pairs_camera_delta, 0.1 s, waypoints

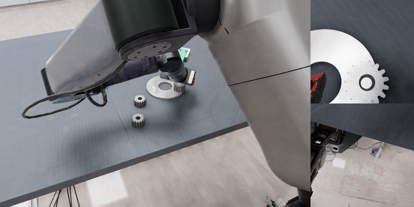R 361 -150 770, 13 91 39, 77 -34 54, 98. L 90 -78 894, 26 18 95, 92 25 -30, 78. Camera 579, 0 -75 -66

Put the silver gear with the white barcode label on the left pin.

L: position x=-13 y=-28 z=-37 rotation rx=+1.4 ry=+0.4 rz=+0.4 grip=+1
